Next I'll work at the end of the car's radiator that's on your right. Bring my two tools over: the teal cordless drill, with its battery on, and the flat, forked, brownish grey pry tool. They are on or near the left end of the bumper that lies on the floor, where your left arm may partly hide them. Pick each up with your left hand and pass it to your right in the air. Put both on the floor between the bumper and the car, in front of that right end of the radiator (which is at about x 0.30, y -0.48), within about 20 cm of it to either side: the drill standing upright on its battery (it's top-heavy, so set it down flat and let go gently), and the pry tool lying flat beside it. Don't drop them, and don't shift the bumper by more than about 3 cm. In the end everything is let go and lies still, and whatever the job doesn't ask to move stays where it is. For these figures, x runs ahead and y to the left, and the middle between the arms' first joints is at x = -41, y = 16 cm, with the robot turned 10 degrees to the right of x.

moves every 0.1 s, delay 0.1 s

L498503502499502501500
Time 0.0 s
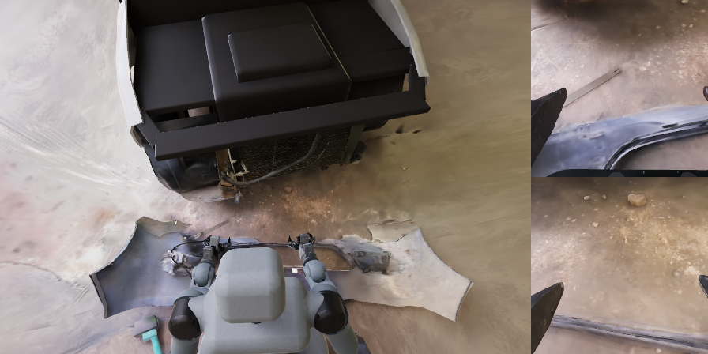C558 R536859381486559580598500518102e575801235 L431858378508558581599502489102e415805229

L495505505497503502500
L488511512494507505491
L484515517493510507491e455500535
L479518521492511509487e449497543
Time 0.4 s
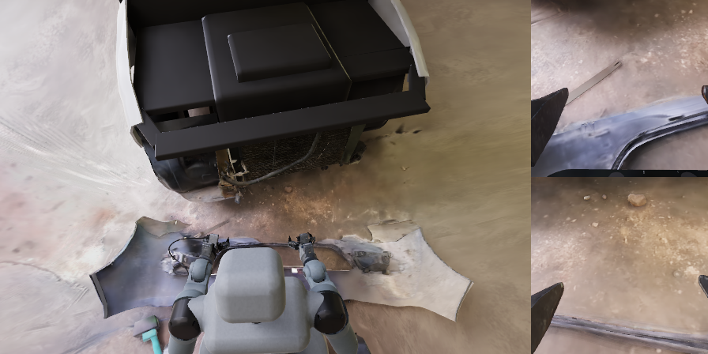C558 R536859381486559580598500518102e575801235 L429861381512563576598505481097e409805235

L479522520490513510491
L487512514494508505495
L485513514494507506491
L485521515490511507492
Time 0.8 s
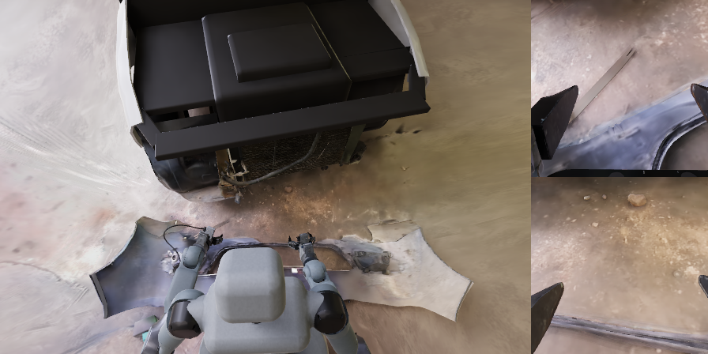C558 R536859381486559580598500518102e575801235 L422868387515573567593512466085e392803250

L483511515495507506494
L484512515494507506491e472484535
L485521514490511508493e464475550
L480511516495507508495e479484535
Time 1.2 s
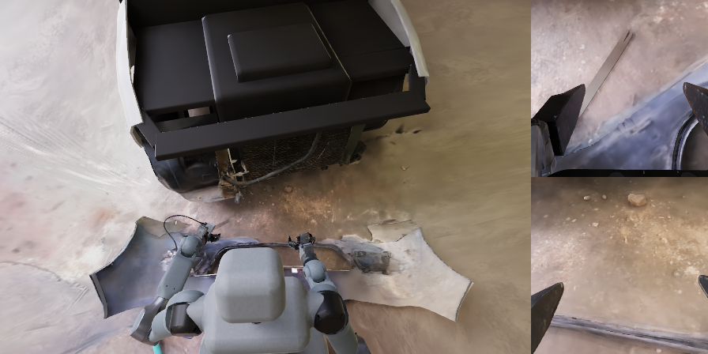C558 R536859381486559580598500518102e575801235 L417874393517581556587515452075e381798265

L485514512494508506491e492491531
L485523513490511507492
L473523520490512510489
L475526516490512510493
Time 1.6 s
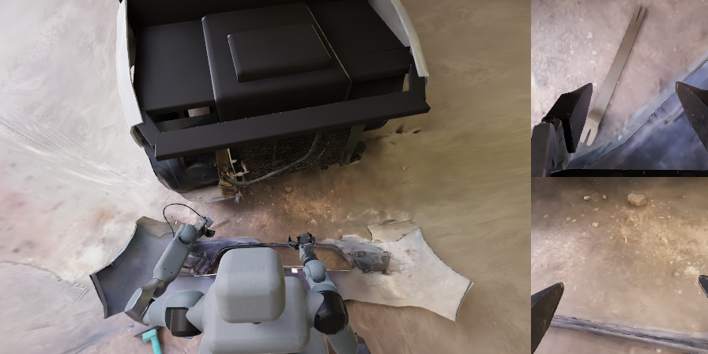C558 R536859381486559580598500518102e575801235 L410881398516588544576517438064e375792281

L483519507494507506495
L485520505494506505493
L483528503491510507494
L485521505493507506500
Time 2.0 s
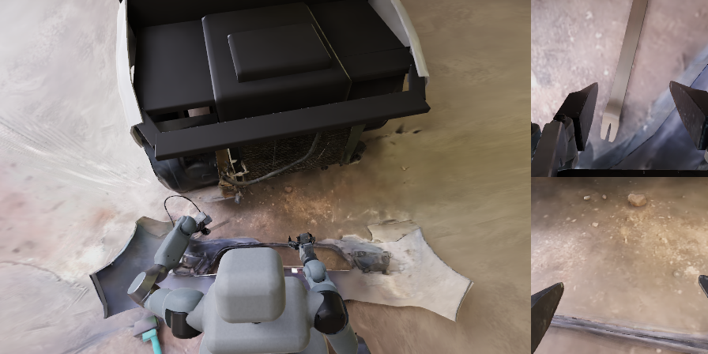C558 R536859381486559580598500518102e575801235 L403890401512594532565517426056e376789295

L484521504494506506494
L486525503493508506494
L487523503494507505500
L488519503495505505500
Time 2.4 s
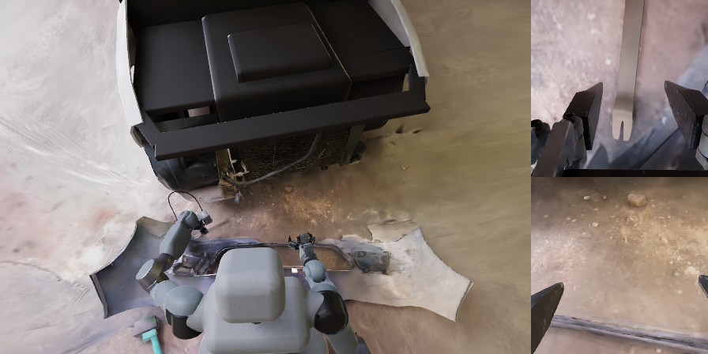C558 R536859381486559580598500518102e575801235 L399900403508597522555514418049e381788307

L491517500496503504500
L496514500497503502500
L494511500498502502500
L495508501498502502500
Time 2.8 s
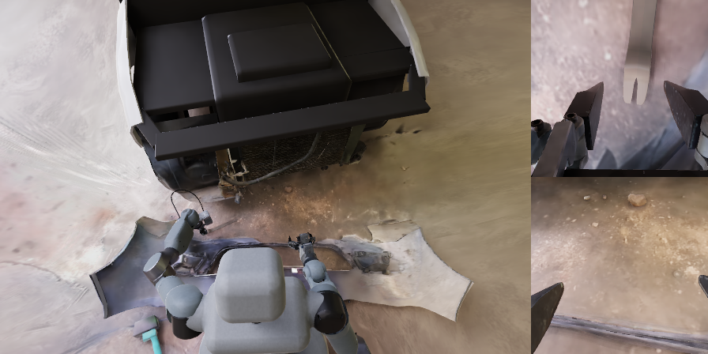C558 R536859381486559580598500518102e575801235 L396906404504598517550512414048e386788313

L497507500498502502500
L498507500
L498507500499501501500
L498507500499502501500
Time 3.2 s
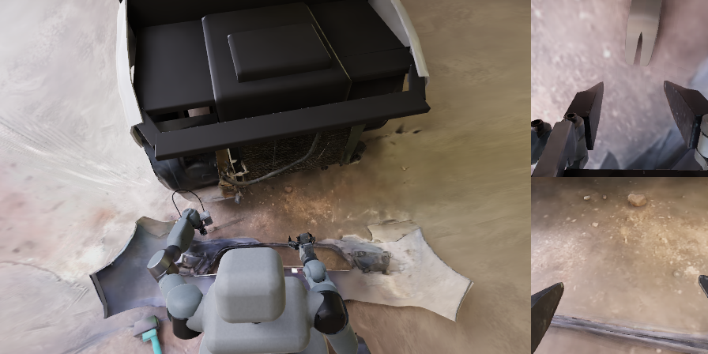C558 R536859381486559580598500518102e575801235 L395909404503599515548511413048e389789316

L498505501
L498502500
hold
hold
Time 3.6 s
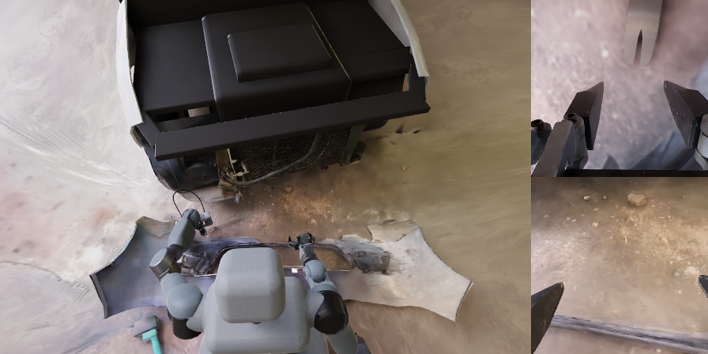C558 R536859381486559580598500518102e575801235 L395911404503599514546511412048e391789318

hold
L506500503500501501500
L513500506500502501500
L526501510501504500500
L529501511501505500500
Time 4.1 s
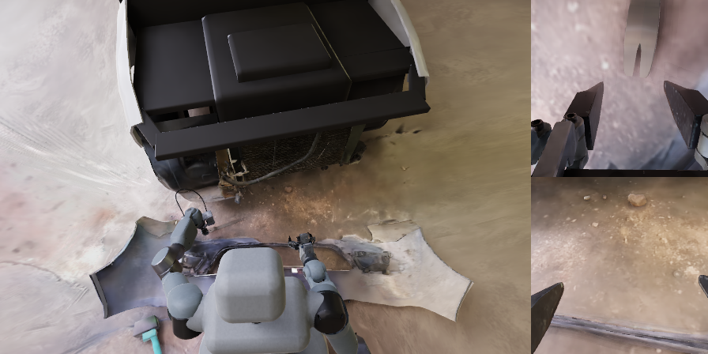C558 R536859381486559580598500518102e575801235 L399911405502599514544512411048e392789319

L520501508500503500500
L515500507501502500500
L513501506501502501500
L516501505500503501500
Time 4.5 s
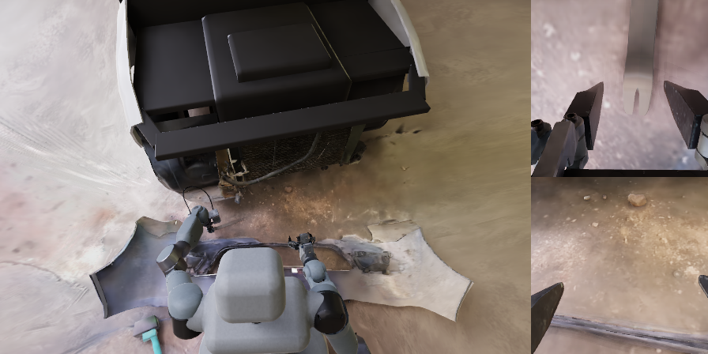C558 R536859381486559580598500518102e575801235 L407911409502599515540513409048e397790322

L515500505
L509500504500502500500
L504501501
L504501501
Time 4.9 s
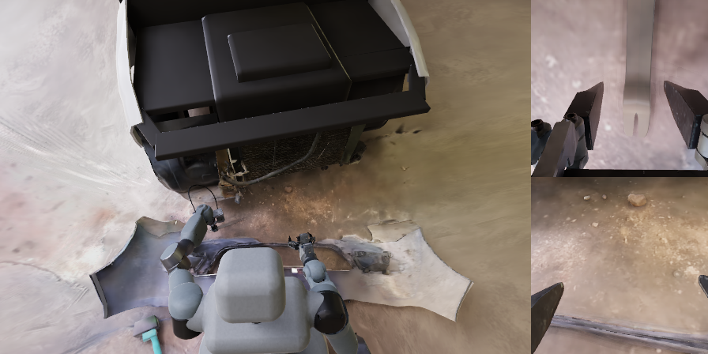C558 R536859381486559580598500518102e575801235 L412911411503599515537513408048e400790324

L505500502
L508500503501501500500
L507501503
L507501502500501500500
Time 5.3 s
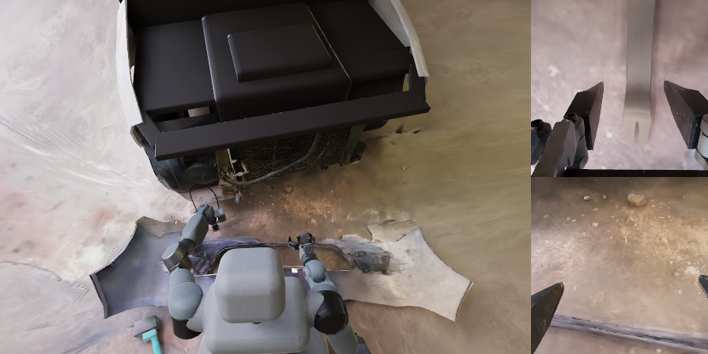C558 R536859381486559580598500518102e575801235 L414911412503599516536514408048e401790324

L505501500
hold
hold
hold
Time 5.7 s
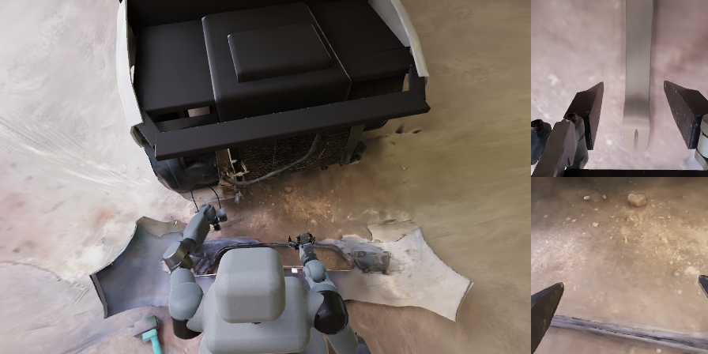C558 R536859381486559580598500518102e575801235 L415911412503599516536514408048e402790325

L497502499499500500494
L495503498499500500494
L495502498
L495503497499500500495
L494504497498500499500
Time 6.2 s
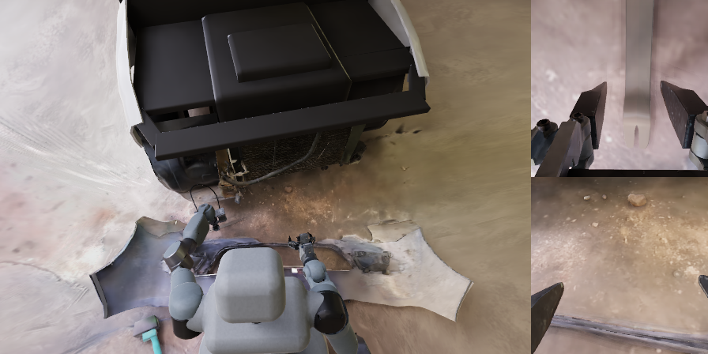C558 R536859381486559580598500518102e575801235 L414912411503599515536513407042e402790325

L495503497
L495502499
L495503497498499499500
L495503497
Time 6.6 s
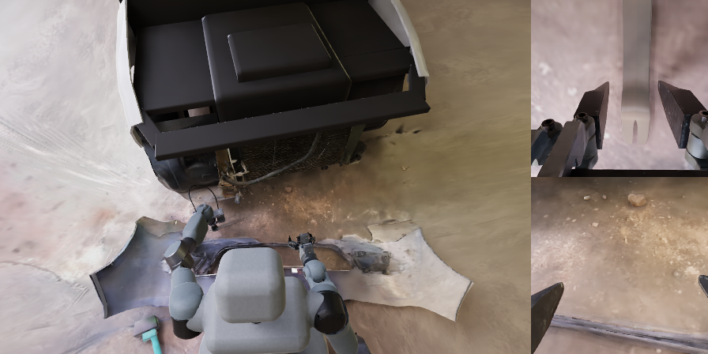C558 R536859381486559580598500518102e575801235 L412913410504599513536510407039e403790326

L498502500
L500503500
L501503501
L501503501
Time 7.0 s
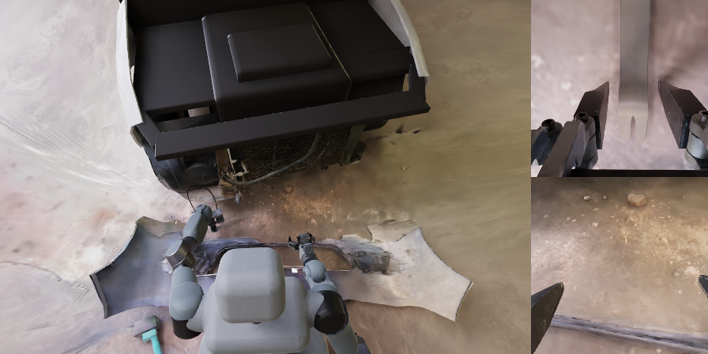C558 R536859381486559580598500518102e575801235 L411914410504599511536509407039e404790327

L500500500
L500500500
hold
hold
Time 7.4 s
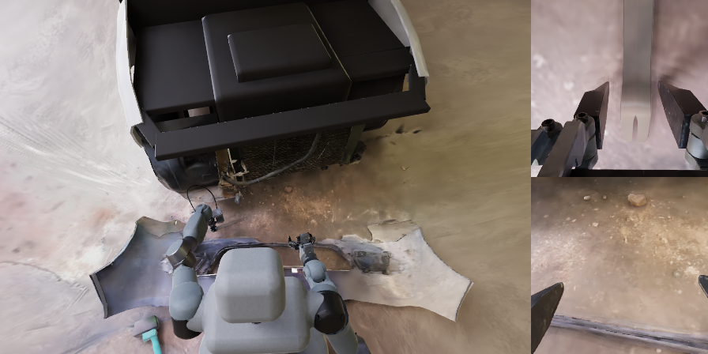C558 R536859381486559580598500518102e575801235 L411914410504599512536509407039e405790328

L501500500500500500461
L501500500500500500461
L501500500500500500474
L501500500500500500477
